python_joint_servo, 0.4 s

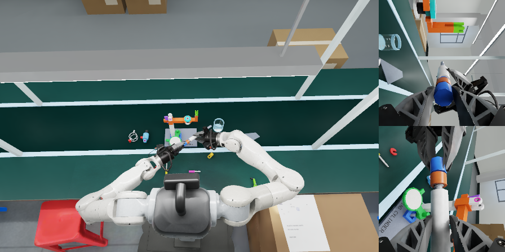R joints -42 -22 28 -113 -5 -18 27, 426 -69 277, 34 81 -47, 45 30 84, 22. L joints 82 -33 -44 -118 -131 6 -13, 378 1 274, 57 -82 4, -2 3 100, 22. Camera -152 -30 1395, 50 0 -86, -2 -100 -1
right.servo_j([-0.739, -0.380, 0.494, -1.968, -0.095, -0.318, 0.470])
right.gripper.move(0.022)
left.servo_j([1.437, -0.577, -0.771, -2.058, -2.287, 0.103, -0.224])
left.gripper.move(0.022)

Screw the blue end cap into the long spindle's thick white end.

right.servo_j([-0.740, -0.380, 0.493, -1.971, -0.098, -0.311, 0.468])
right.gripper.move(0.000)
left.gripper.move(0.000)
